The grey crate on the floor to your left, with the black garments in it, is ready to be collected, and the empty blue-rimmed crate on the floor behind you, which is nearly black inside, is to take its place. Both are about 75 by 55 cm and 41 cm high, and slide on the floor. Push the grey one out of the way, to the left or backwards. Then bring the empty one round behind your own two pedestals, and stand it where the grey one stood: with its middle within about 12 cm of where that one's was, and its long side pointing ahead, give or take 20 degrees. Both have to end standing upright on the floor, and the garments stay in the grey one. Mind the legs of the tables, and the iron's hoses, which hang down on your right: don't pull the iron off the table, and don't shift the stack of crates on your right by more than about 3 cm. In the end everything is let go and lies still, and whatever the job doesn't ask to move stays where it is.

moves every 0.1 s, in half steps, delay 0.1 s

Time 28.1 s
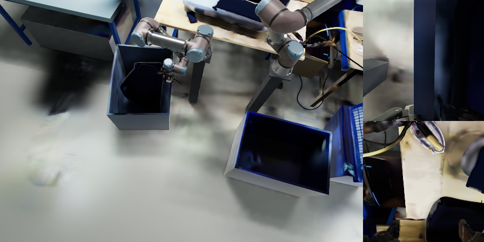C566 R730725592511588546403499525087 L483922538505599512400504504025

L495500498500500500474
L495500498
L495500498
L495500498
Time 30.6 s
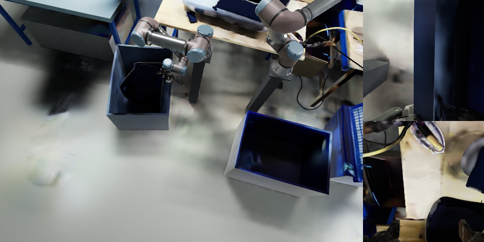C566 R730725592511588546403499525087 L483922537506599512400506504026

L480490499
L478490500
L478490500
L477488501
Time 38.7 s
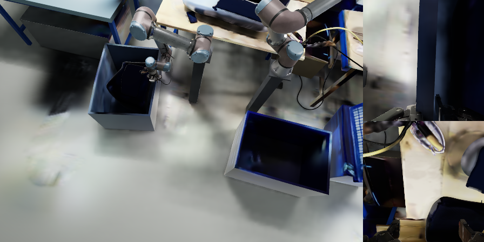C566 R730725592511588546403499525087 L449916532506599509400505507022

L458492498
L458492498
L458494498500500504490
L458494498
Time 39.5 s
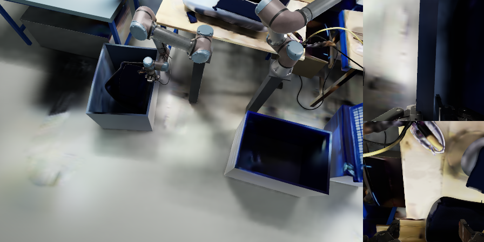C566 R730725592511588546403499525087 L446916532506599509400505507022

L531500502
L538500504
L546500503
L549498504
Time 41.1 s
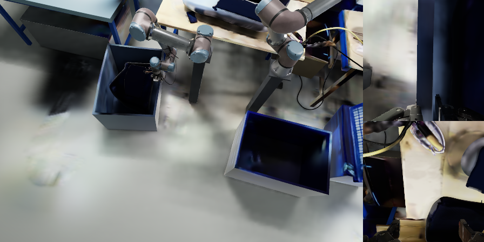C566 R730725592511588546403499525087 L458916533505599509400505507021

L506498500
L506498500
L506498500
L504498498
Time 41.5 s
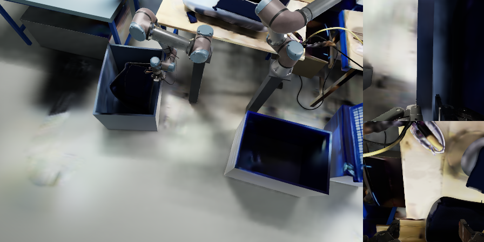C566 R730725592511588546403499525087 L458916533505599509400505507021

L504500498
hold
L502498499
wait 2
L499498498
hold
L497496499
L497496497
L495494498
L493494499
L490492497
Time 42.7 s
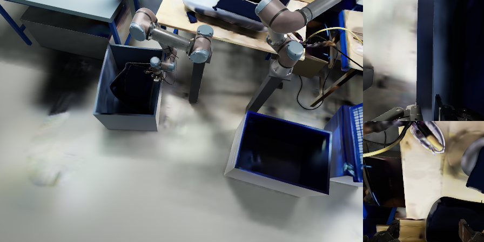C566 R730725592511588546403499525087 L459916533506599509400505508022

L500500500
hold
L509506501
L516510502
L525516503
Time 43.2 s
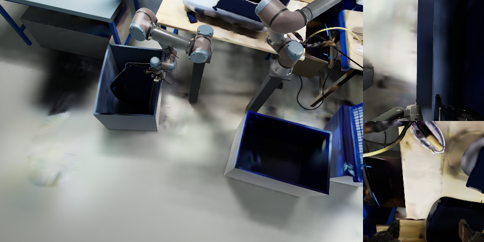C566 R730725592511588546403499525087 L459916533505599509400505507021

L525514503
L522510502
L522508500
L530514501
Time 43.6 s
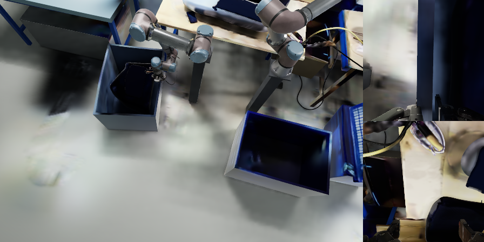C566 R730725592511588546403499525087 L459917533504599509400503507021

L535518501
L533516502
L530514501500500494490
L528512499500500494490
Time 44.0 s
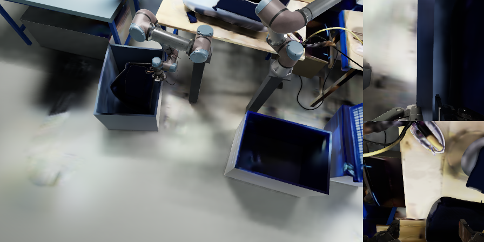C566 R730725592511588546403499525087 L460917534504599510400503507021

L523510499
L523510497
L521510498
L523510497
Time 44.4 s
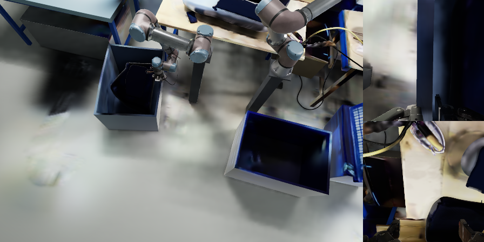C566 R730725592511588546403499525087 L461917534505599510400504508021

L518510497
L516510498
L516508498
L516508498
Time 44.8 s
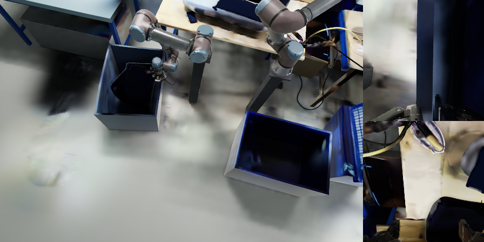C566 R730725592511588546403499525087 L461917534504599510400503507021

L518508497
L514510498
L514510498
L514508498
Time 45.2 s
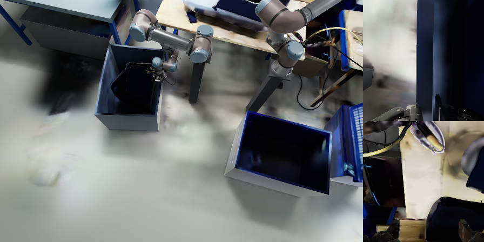C566 R730725592511588546403499525087 L461917534504599510400504507021

L514508498
L514508498
L514508498
L514508498
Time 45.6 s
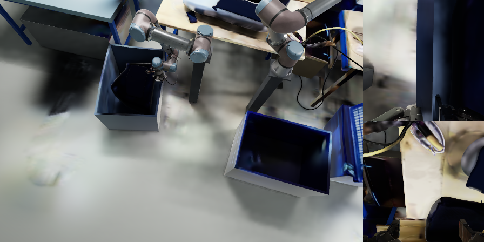C566 R730725592511588546403499525087 L461917534505599510400504507021

L514508498
L514508498
L514508498
L514508498
L514508498
L514508498
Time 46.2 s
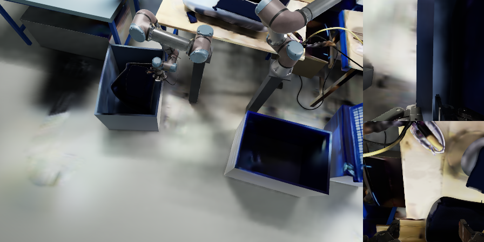C566 R730725592511588546403499525087 L461917534504599510400504507021

L514508498
L514508498
L513508499
L513508499
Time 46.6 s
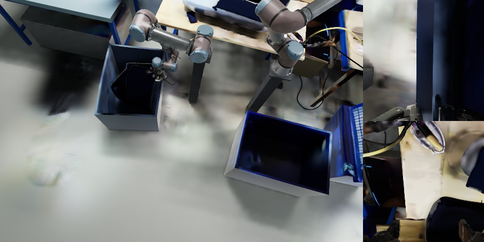C566 R730725592511588546403499525087 L461917534504599510400504507021

L513506499
L512506497
L513506499
L512508497
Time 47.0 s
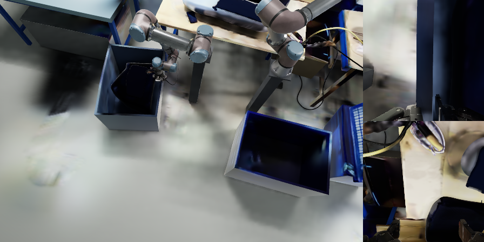C566 R730725592511588546403499525087 L461917534505599510400504507021

L512508497
L512506497
L512506497
L512506497
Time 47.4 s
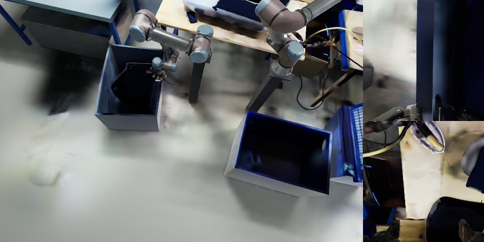C566 R730725592511588546403499525087 L461917534504599510400504507021

L512506497
L512506497
L512506497
L514506498
L516506498
L516506498
L518506497
L521506498
L521506498
L520506496498500496514
L520506496
L518506497
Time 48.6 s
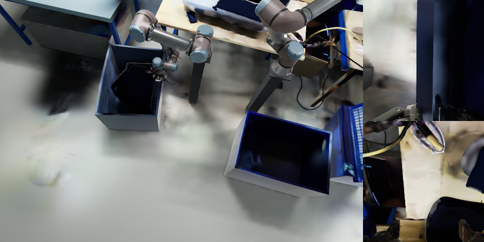C566 R730725592511588546403499525087 L462917534504599510400503507021

L500500500500500500500
L500500500500500500495
L494498500501500502487
L496498500500500500487
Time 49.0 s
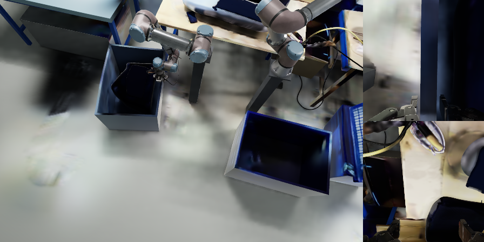C566 R730725592511588546403499525087 L463918534505599509400504507035

L496498502500500500487
hold
hold
hold
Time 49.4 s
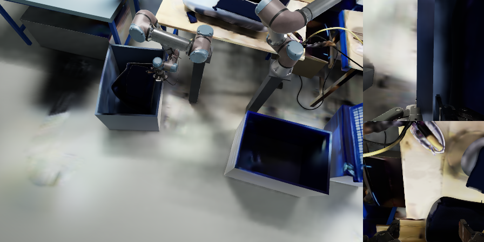C566 R730725592511588546403499525087 L462917534504599510400504507023

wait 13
L504500498
L506500500
L508500499
L508500499
L510500498500500500494
L510500498500500500494
L510500498
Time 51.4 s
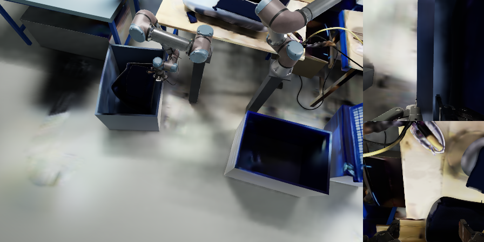C566 R730725592511588546403499525087 L462917534504599510400503507023

L510500498499500498514
L510502498
L508502499
L508502499
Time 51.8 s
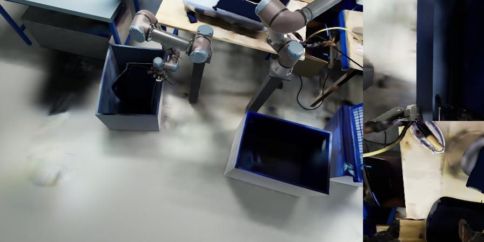C566 R730725592511588546403499525087 L464917534504599509400504507033

L500500500500500500489
L500500500500500500486
L499500498500500500486
L499500498500500500486
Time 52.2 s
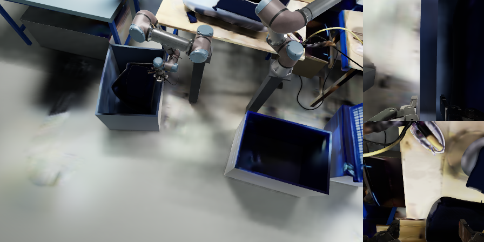C566 R730725592511588546403499525087 L463917534504599509400503507024

L500500500
hold
hold
hold
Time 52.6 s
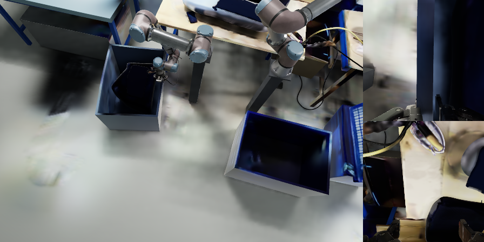C566 R730725592511588546403499525087 L463917534504599509400504507022

hold
hold
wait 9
L502504499500500500516
L504508500500500500516
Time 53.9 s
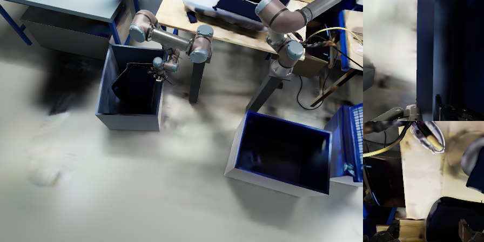C566 R730725592511588546403499525087 L463917534504599509400504507022

L504512500500500500516
L506516500500500500516
L503514501
L502512499
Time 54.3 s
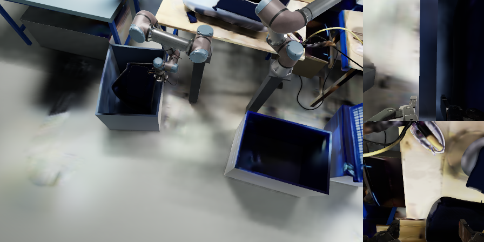C566 R730725592511588546403499525087 L464919534505599509400504507038

L500512500500500500494
L500510500500500500494
L500510500500500500494
L500510500
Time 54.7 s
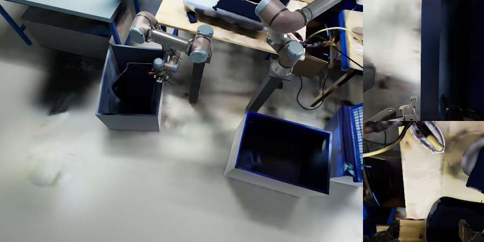C566 R730725592511588546403499525087 L464920534505599509400504507036

L503510501
L504510500
L504510500
L504510500
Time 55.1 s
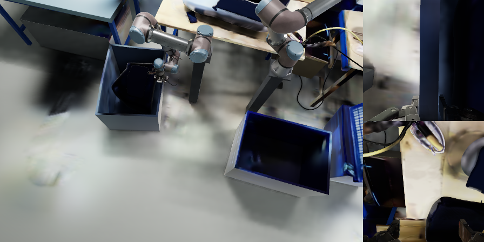C566 R730725592511588546403499525087 L464921534504599509400504507033

L506510500
L506510500
L506508500
L506506498
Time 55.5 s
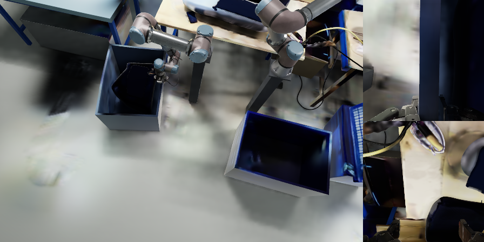C566 R730725592511588546403499525087 L464922534504599509400503507033

L506504498499500498495
L504504498499500498492
L504502498499500498492
L504502498
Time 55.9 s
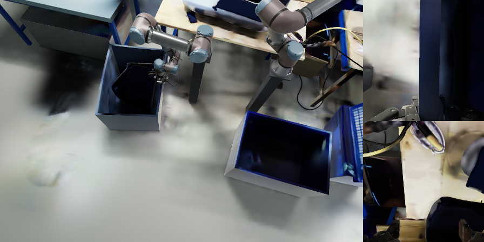C566 R730725592511588546403499525087 L464922534504599509400503507029

L499498498501500497493
L495492498501500497493
L495492498501500497493
L495494498499500498489
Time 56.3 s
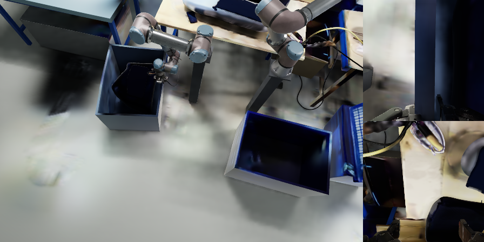C566 R730725592511588546403499525087 L463922534504599509400504507025

L495494498500500500489
L493496499500500500475
L493496499501500502475
L493496499501500502475
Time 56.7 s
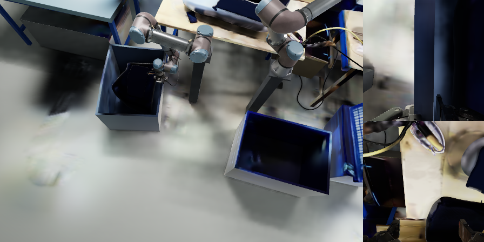C566 R730725592511588546403499525087 L463922534505599509400505507025

L492496501
L492496501
L492496501
L492496501
L492496501
L492496501
L494498500
L494498500
L494498500
L494498500
L494498500
L494498500
L494498500
L494498502
L494498502
L494498502
L494498502
L494498500
L492496501
L492496501
L490496502
L490496502
L489496500
L487494501
L486494502
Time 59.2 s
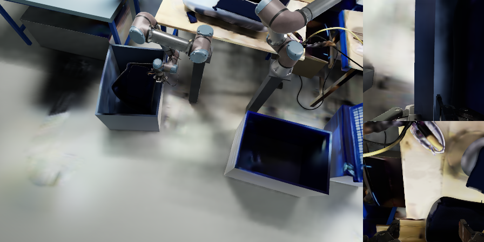C566 R730725592511588546403499525087 L463921533505599509400505507024

L486494502
L484492502
L484492502
L483492501
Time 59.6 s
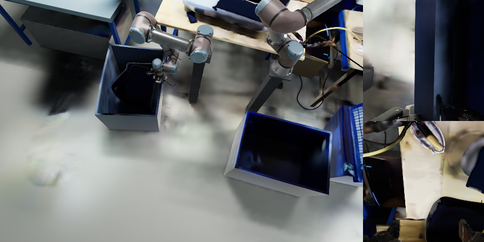C566 R730725592511588546403499525087 L462921533505599509400505507024

L481490501
L479490502
L479490502
L477490503
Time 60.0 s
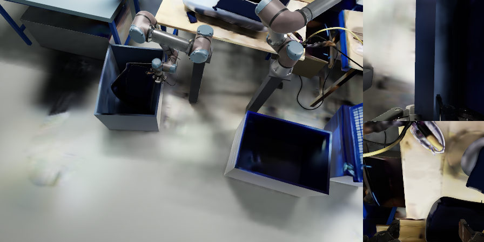C566 R730725592511588546403499525087 L461920533505599509400505507023

L477488501
L477488501
L477488501
L475486502
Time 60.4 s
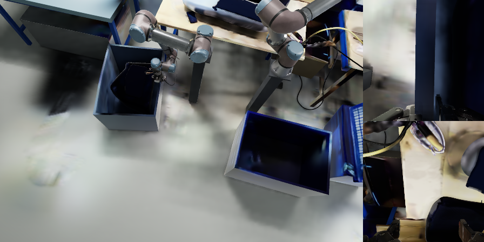C566 R730725592511588546403499525087 L459919533505599509400505507023

L475486502
L475486502
L475486502
L474490500
